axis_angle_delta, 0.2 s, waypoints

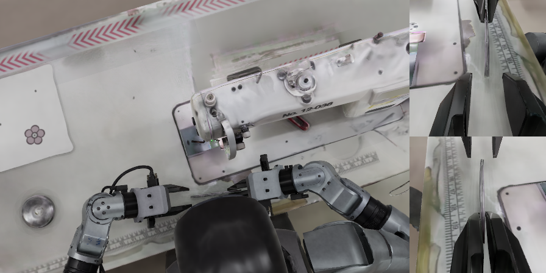R 124 -41 44, 10 87 -49, 99 -12 -1, 4. L 136 57 46, -13 -88 -45, -99 14 1, 26. Camera 111 23 901, 16 -4 -99, -27 -96 0

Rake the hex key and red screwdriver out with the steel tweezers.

right position: 0.0 0.0 0.0; rotation: -0.69 0.70 -0.21 0.1; gripper: 0.0
left position: -0.2 -0.7 -0.3; rotation: 0.53 0.85 -0.02 0.2; gripper: 2.6
